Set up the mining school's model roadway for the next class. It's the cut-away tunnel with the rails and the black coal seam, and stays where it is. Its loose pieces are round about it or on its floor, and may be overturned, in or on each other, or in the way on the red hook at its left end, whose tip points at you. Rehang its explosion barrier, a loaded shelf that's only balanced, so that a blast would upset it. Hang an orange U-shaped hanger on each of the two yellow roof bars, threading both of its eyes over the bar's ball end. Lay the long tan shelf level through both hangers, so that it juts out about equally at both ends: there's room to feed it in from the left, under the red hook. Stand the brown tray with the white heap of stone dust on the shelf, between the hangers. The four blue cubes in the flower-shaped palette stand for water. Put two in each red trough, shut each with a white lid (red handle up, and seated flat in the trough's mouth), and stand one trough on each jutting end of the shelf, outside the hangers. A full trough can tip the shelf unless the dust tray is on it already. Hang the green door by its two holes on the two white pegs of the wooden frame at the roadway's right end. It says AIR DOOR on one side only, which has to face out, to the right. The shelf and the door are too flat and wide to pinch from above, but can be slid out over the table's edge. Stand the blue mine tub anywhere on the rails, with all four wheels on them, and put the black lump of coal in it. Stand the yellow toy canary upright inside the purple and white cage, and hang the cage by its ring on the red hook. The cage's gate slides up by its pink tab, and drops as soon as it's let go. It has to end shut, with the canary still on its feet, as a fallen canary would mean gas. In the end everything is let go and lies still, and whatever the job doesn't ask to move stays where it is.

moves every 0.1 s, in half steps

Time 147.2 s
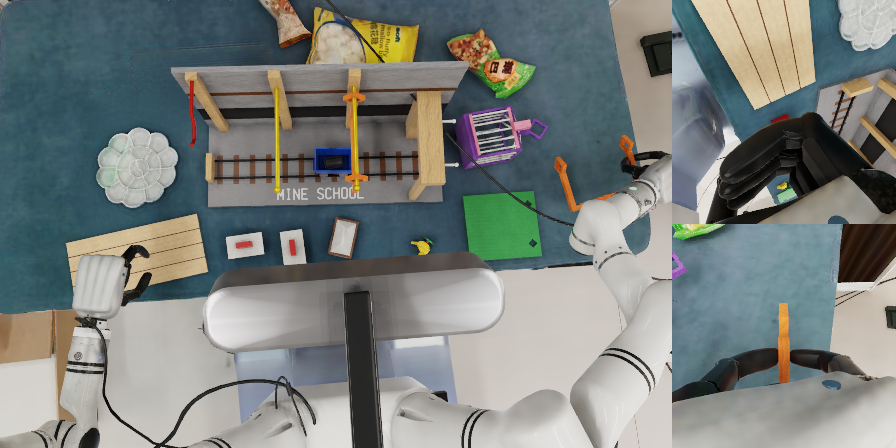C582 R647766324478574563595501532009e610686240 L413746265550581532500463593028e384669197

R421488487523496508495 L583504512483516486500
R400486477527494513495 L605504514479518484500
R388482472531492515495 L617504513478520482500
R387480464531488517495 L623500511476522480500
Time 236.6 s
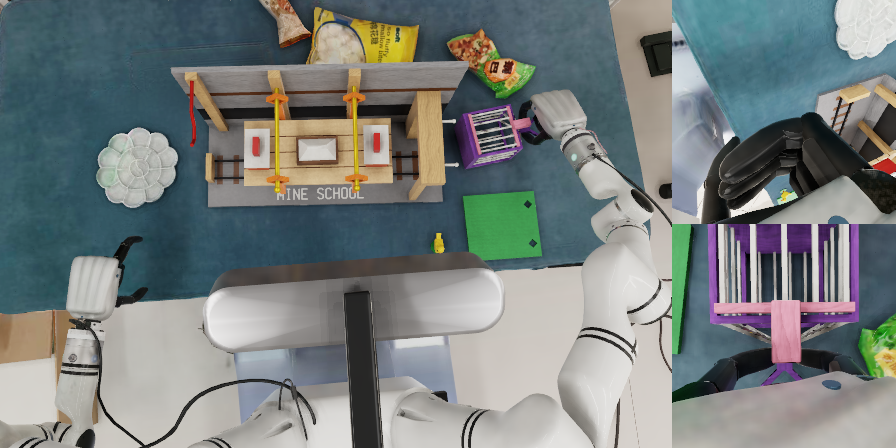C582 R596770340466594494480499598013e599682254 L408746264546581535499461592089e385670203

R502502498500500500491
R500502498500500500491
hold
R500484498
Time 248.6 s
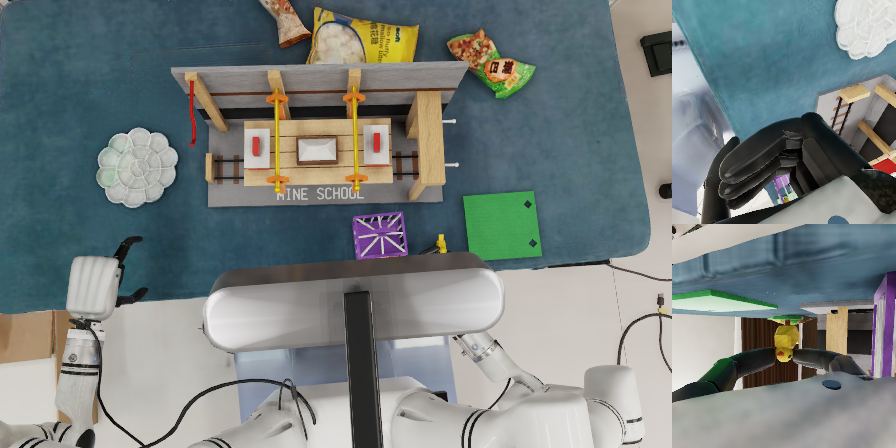C582 R552766276532529590406499534015e604709210 L408746264546581535499461592090e385670203

hold
hold
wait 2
R493496489500496500500 L512500503500504502500
R486494479500492500500 L526500506500510504500
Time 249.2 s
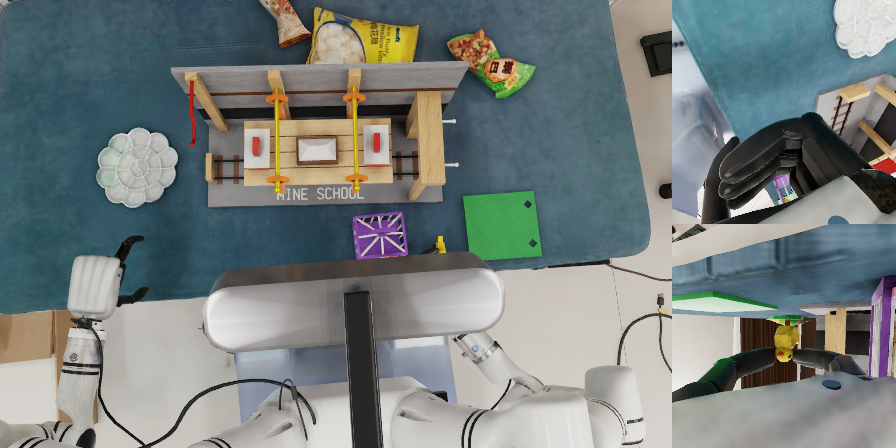C582 R552766275532529590406500533015e605709209 L409745264546582535500460592090e385670203

R472490459500482500500 L559500511497520508496
R461488444500476500500 L583500518497528514500
R448492437502472500500 L606496522499536516493
R439496440502470500500 L617496521499540516494
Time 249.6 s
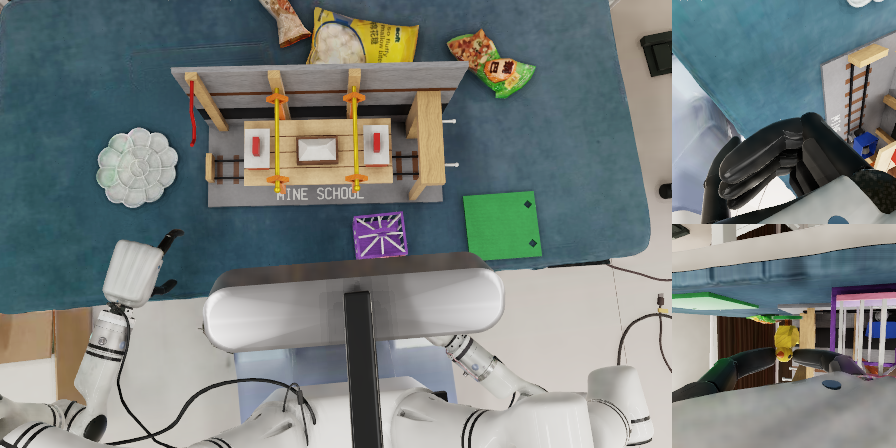C582 R544764265518529594402500519015e606707209 L424746268543586526521463590088e386668210

R433502460502470500500 L623494519499542516492
R432506480502472500500 L619494517498542518495
R430512498502474500500 L621492513498542518493
R425514509502474500500 L621490513498542520494
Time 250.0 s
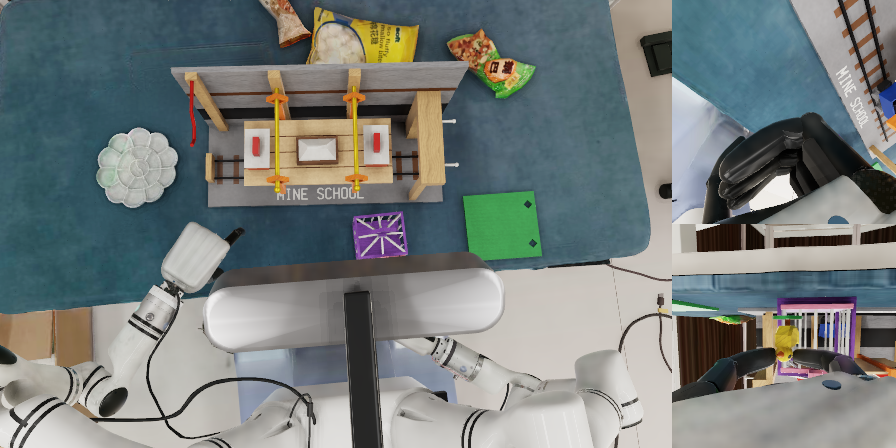C582 R529766259497528596400500497015e603709216 L452745271536593511555470578075e393662226

R443508513502480500500 L622488509500544520492
R461504510502486500500 L622488507502544518495
R481502506500494500500 L622490503502542518493
R492498503 L625492497504542520495
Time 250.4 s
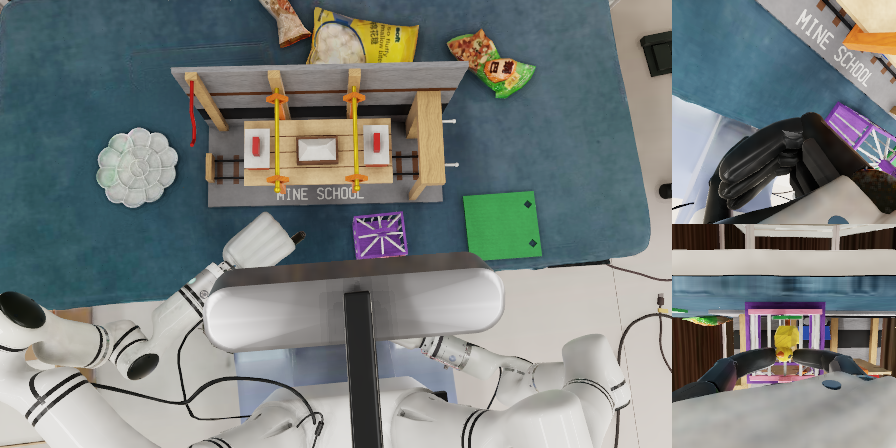C582 R523767261489528595401500489015e600711221 L476743273524597504580479557064e404656240

L625492489506542521492
L626492485506540519494
L614496484507534517494
L602498483509530517500
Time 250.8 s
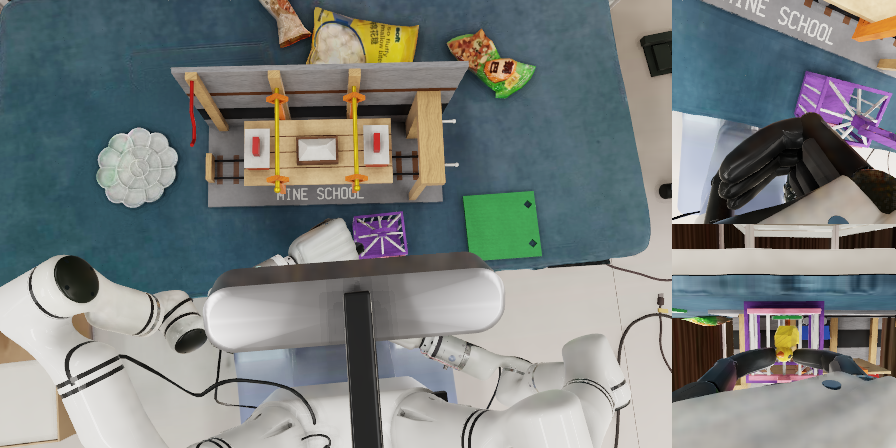C582 R522767261489528595401500489015e600711221 L500741271511599505594488533053e420651251

L572500484505520512500
L549500486503514506500e539496514
L521502494502506504500e514502505
L508500497
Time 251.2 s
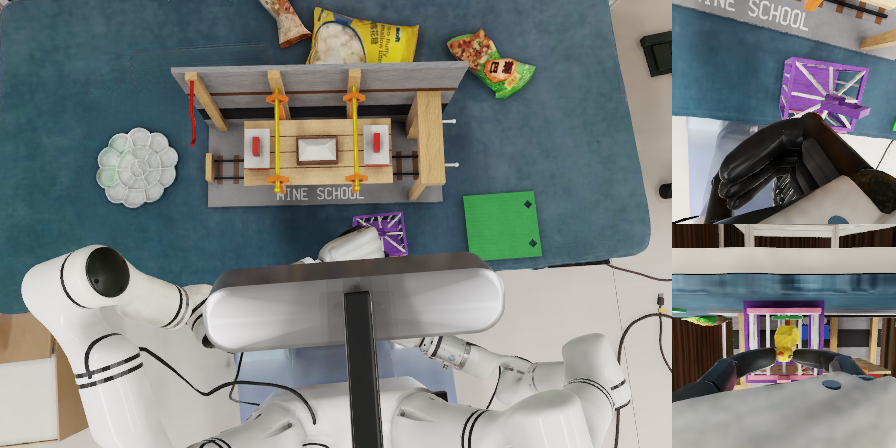C582 R522767261489528595401500489015e600711221 L508741269506600507597492525052e428650254

hold
hold
hold
L531504495508510505493
L559508491513518511493
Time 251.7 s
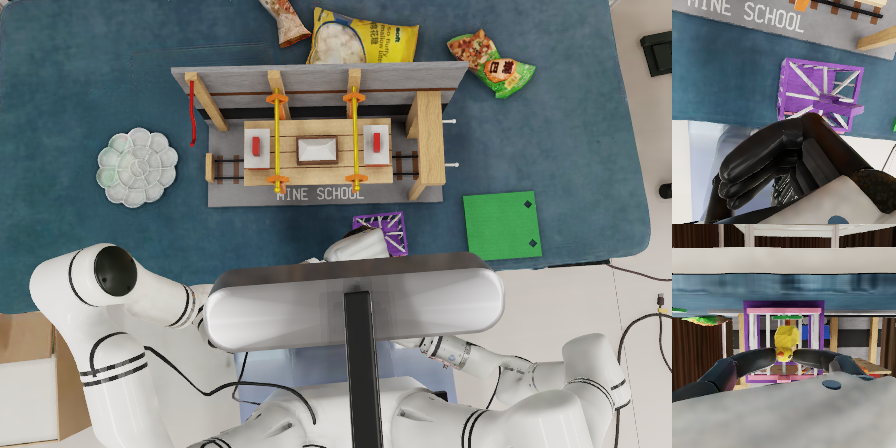C582 R522767261489528595401500489015e600710221 L512742269504599510598494521046e432650255

L568508486511518511500
L549530492509514509500
L532552499509510509500
L514554501503506506500
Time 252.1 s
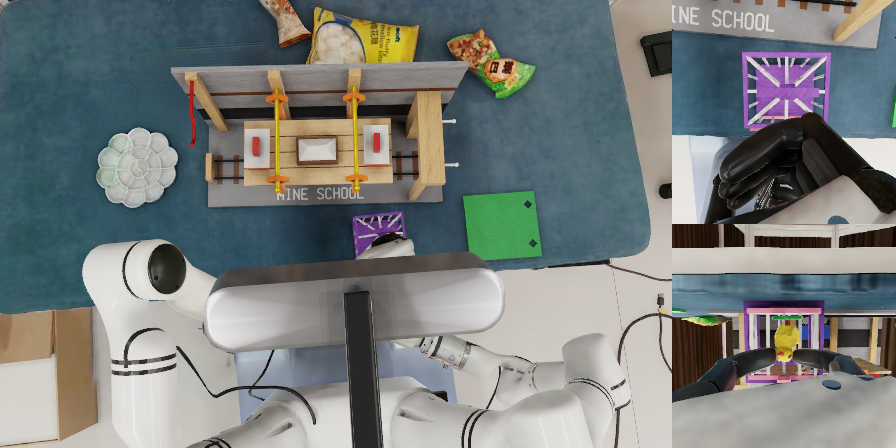C582 R522767261489528595401500489015e600710221 L521748269499598517599499512045e443653257

L504544500
L498526504
L498512498
L500502500500500500460
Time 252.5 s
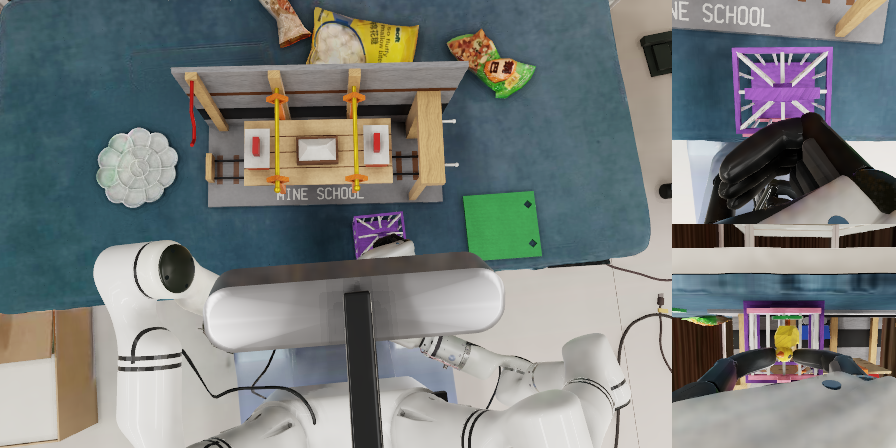C582 R522767261489528595401500489015e600710221 L521753269498598517599500511030e444657257

L498502500500500500460
L498502502500500500489
L498502502500500500489
L498502500500498500489
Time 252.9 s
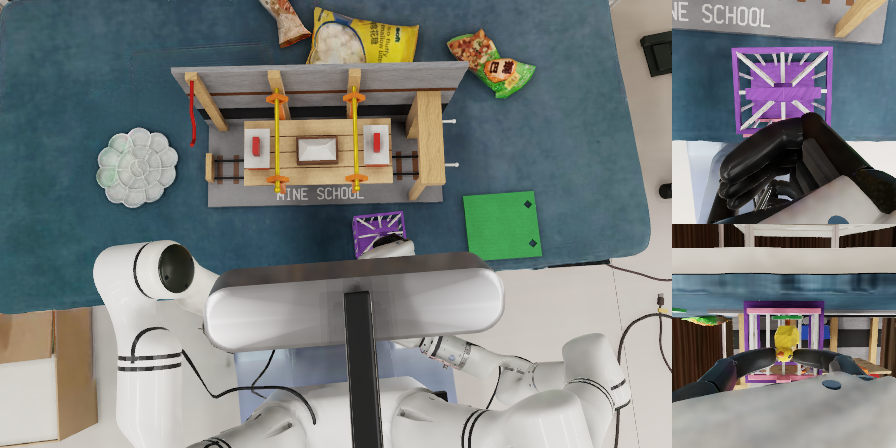C582 R522767261489528595401500489015e600710221 L521753269498598517599500511015e444657257

L498482500
L498462500
L502436504
L504422504
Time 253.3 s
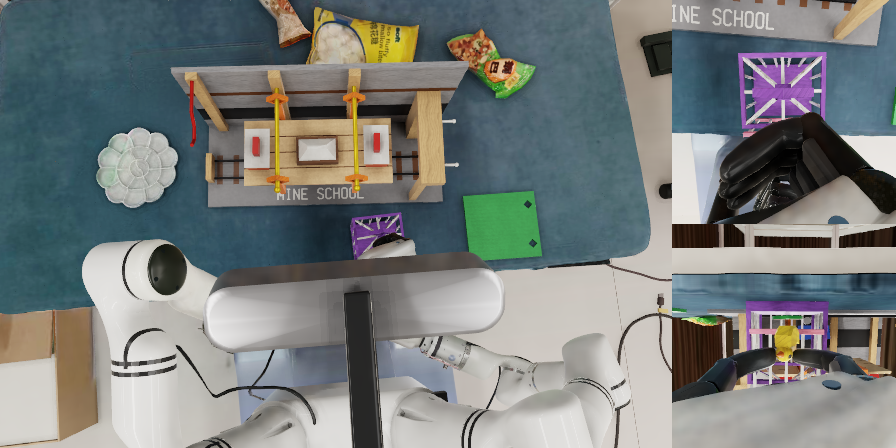C582 R522767261489528595401500489015e600710221 L521745268498599516599500511015e443650256

L504416504
L501416506
L501448506
L502480504
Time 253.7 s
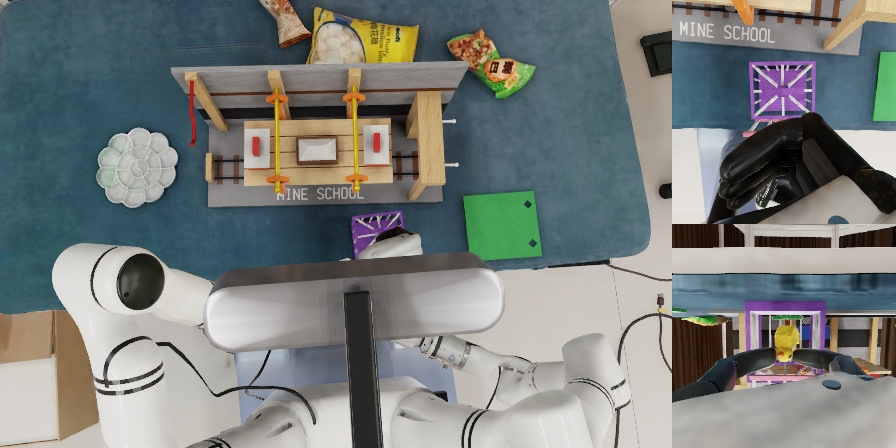C582 R522767261489528595401500489015e600710221 L521732269498598517599500511015e442638254

hold
hold
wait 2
R497504514502498498500
R493506530502496498500
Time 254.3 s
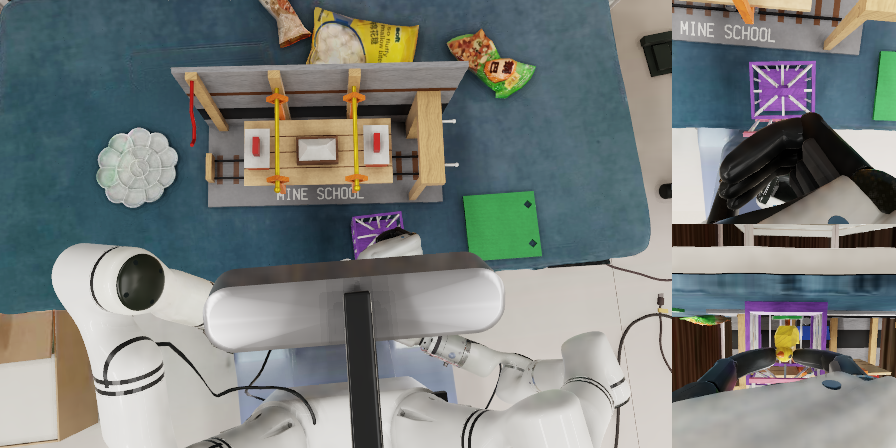C582 R522768263489528595401501488015e599710222 L521732269498599517599500511015e442637254

R492504541
R492500539
R494500526
R494500520
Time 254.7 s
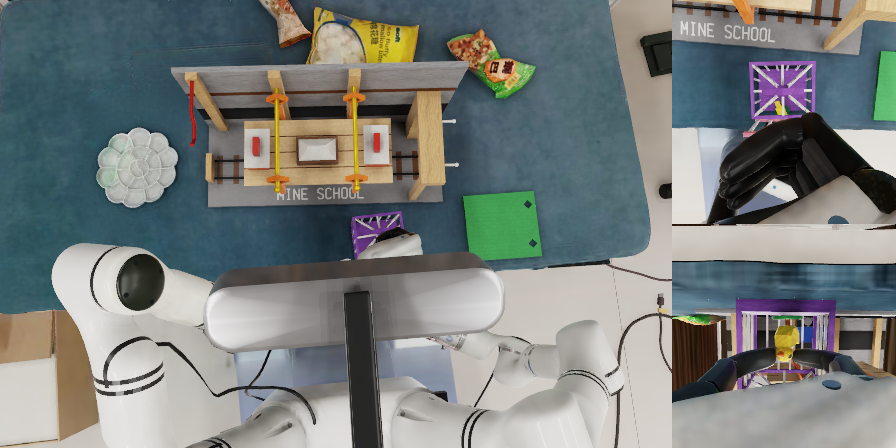C582 R521768270488527595401501487015e598710226 L521732269498598517599500511015e442637254

R496500520
R496500520
R497500516
R497500514
